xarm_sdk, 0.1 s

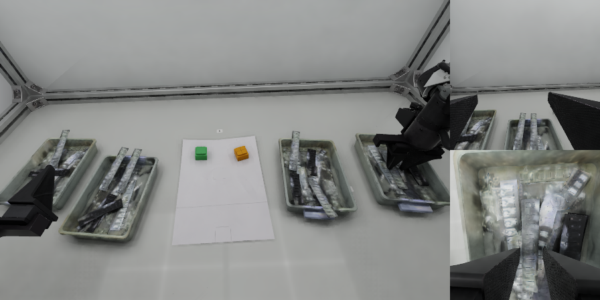R 361 -436 32, 0 0 -100, -14 -99 0, 29. L 240 284 206, 100 -5 0, -5 -100 1, 88. Camera 35 -21 456, 69 0 -73, -3 -100 -3
right.set_servo_cartesian([360.6, -436.0, 31.8, 180.0, 0.3, -8.0])
right.set_gripper_position(280)
left.set_servo_cartesian([240.4, 284.3, 205.6, 66.4, -89.5, 110.5])
left.set_gripper_position(850)

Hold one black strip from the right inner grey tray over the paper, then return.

right.set_servo_cartesian([360.4, -429.9, 64.0, 180.0, -0.6, -7.7])
right.set_gripper_position(396)
left.set_servo_cartesian([240.4, 284.3, 205.9, 53.7, -89.4, 123.2])
